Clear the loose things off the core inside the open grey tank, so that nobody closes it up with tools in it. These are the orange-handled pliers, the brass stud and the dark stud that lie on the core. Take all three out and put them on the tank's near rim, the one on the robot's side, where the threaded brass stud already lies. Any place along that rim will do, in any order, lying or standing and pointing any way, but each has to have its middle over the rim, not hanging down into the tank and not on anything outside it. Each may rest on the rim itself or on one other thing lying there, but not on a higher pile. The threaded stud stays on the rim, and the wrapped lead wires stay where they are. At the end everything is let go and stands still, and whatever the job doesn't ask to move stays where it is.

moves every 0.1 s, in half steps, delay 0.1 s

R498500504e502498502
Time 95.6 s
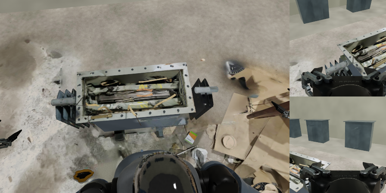C569 R641688323445525580582501557104e633705199 L360694293531560574592500461104e389679171

R488496517500496500500e509494511
R472494533498490498500e519486527
R455492551497486496500e527478540
R444490563497484496500e532470550
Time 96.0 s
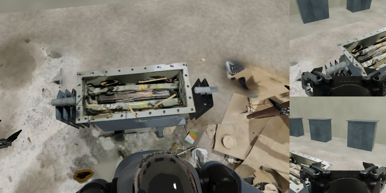C569 R637687328442526577580501560104e635703202 L360694293531560574592500461104e389679171

R428490574495480495500e536464563
R413494580491478495500e539456575
R399496584491476493500e538448585
R384500586489472491500e534440597
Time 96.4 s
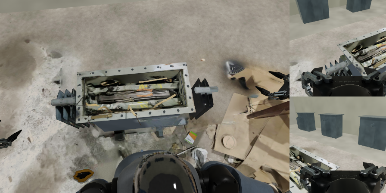C569 R622685343433532567571501571104e642695216 L360694293531560574592500461104e389679171

R370506584487470488500e529434608
R359512579488472486500e520428613
R350522572486472484500e507422618
R339536560482470480500e496416627
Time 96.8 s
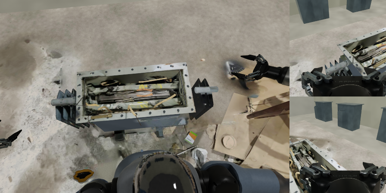C569 R598685358425541552557501582104e647683235 L360694293531560574592500461104e389679171

R336546550481470475500e481414633
R340552538483472476500e466410629
R345560527483474472500e452408623
R351572513484474468500e436410621
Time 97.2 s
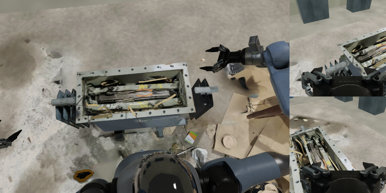C569 R560695370425561526537505593104e642663264 L360694293531560574592500461104e389679171

R359580502486474468500e421414615
R374586494488478466500e410418606
R389590488491480463500e399422594
R402590480491480461500e388428587
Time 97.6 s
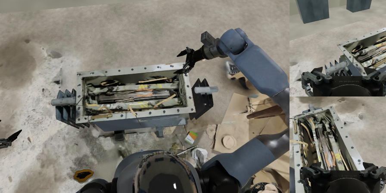C569 R532712370439579508522507597104e626646287 L360694293531560574592500461104e389679171

R418590476493482463500e382436576
R434588478497484463500e379444561
R448584477499484462500e379450551
R460576479501486464500e380458539
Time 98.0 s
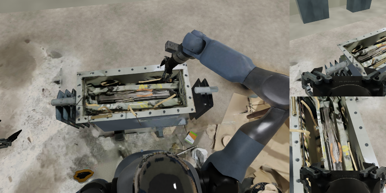C569 R515731365462593498510507599104e602633302 L360694293531560574592500461104e389679171

R472568482502488468500e386466528
R482560486504488470500e395472519
R487552490506490472500e401480514
R493542493505492474500e414484507
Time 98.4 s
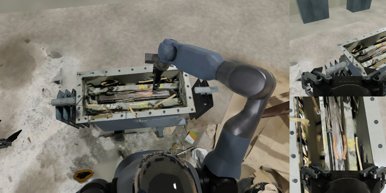C569 R509743361482598496503504600104e581627308 L360694293531560574592500461104e389679171

R497534496505492478500e427490503
R498526498504494484500e441492501
R500518500503496488500e458494499
R502508502503498492500e476496499
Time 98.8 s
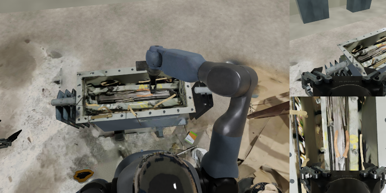C569 R508751359498600499497501600104e565625309 L360694293531560574592500461104e389679171

Re492498499
R501498504
hold
hold
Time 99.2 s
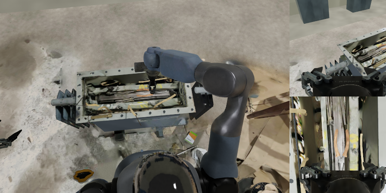C569 R508752359500600500497500600104e562625309 L360694293531560574592500461104e389679171

hold
hold
R500530502500500500476
R498560500500502500476
R497574494498502500482
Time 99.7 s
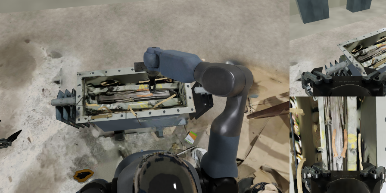C569 R508755360500600501497499600092e562626310 L360694293531560574592500461104e389679171

R497572494498502500481
R496574498500502502485
R499556496498502500490e484528516
R501546494498500500495e482522512
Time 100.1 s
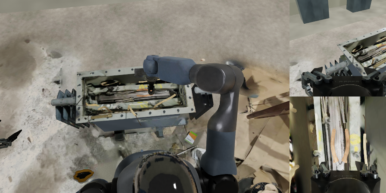C569 R507769360500600500499500600068e560634315 L360694293531560574592500461104e389679171

R498544502
R502542496
R499530496
R498518500
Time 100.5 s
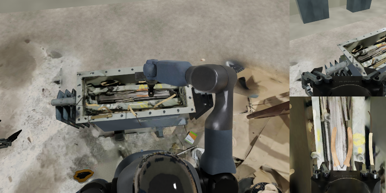C569 R507777360501600500498500600065e558639317 L360694293531560574592500461104e389679171

R498512498
R498508498498500500460
R498504498498500500460
R500502498500500500460
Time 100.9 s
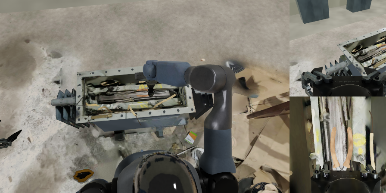C569 R507779360501600500498500600050e558640318 L360694293531560574592500461104e389679171

R500502498500500502460
R500502498500500502460
R500502500500500500460
R502462498
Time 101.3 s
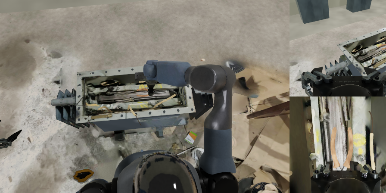C569 R507779360500600500499500600045e558639317 L360694293531560574592500461104e389679171

R502422498
R505396507
R507396507
R512402503
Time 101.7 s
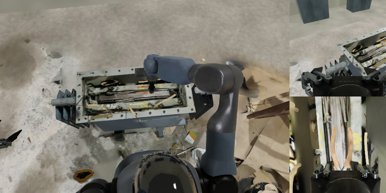C569 R508764359501600499499501600045e560631313 L360694293531560574592500461104e389679171

R512400503
R514406504
R513414506
R510440503e500464470
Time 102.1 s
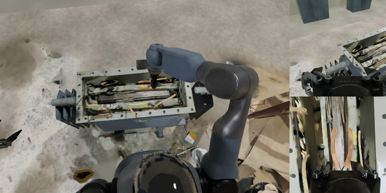C569 R511746359500600499498501600045e563620306 L360694293531560574592500461104e389679171

R505460505e495474477
R504480502
R500490502
R498494502
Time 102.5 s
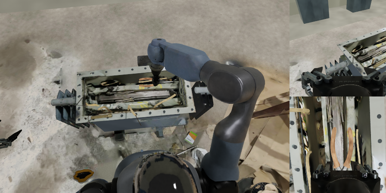C569 R512739360501600500498500600045e563616302 L360694293531560574592500461104e389679171

R498494502
R498496502
R498496502
R500496502
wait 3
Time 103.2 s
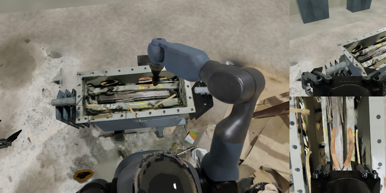C569 R512739360500600500498500600045e564615301 L360694293531560574592500461104e389679171

hold
R523470479
R546442457
R555454447504500501490
R552484442504498499490
R551498434502498498490e530460441
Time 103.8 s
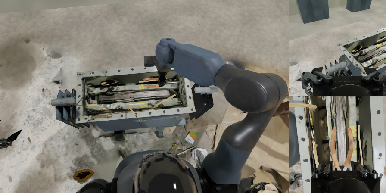C569 R520730353500600502499498600045e571608292 L360694293531560574592500461104e389679171

R550498438504498499490e522460438
R554500438504498499490
R550502436502498500490
R532502456e509478457
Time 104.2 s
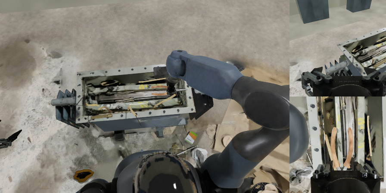C569 R529730343500600505498495600045e577602282 L360694293531560574592500461104e389679171

R532502458502498498490e500476454
R546502451504498499490
R552502438504498501490
R534504458e508484455
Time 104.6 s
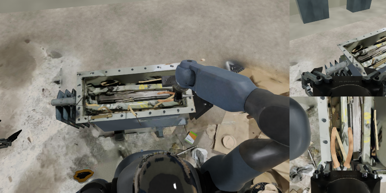C569 R538729333500600508497492600045e582598272 L360694293531560574592500461104e389679171

R529518459e496486467
R540532457502498498490
R533528460
R515544476
